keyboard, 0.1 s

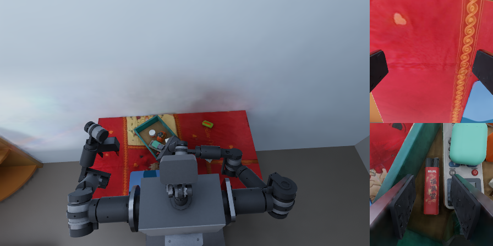R -164 1212 537, -45 86 23, 45 0 89, 33. L -462 1177 515, 0 100 -2, 100 0 9, 86. Camera 1268, -1 85 53, 100 2 0

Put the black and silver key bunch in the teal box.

R> d5 r17 w1 k1 e2 x2
